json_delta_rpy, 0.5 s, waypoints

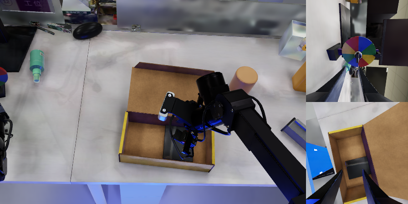R 345 -102 136, 13 45 -88, 96 -27 1, 47. L 428 448 86, 93 35 -4, 4 1 100, 29. Camera -4 -1 857, 51 -3 -86, 6 -100 7

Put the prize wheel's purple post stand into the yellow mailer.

{"right": {"position": {"x": 0.5, "y": 0.2, "z": 0.2}, "rotation": {"roll": -0.7, "pitch": -0.3, "yaw": 0.1}, "grip": 0.52}, "left": {"position": {"x": -1.3, "y": 6.3, "z": 9.9}, "rotation": {"roll": 0.5, "pitch": -2.5, "yaw": 1.9}, "grip": 0.35}}
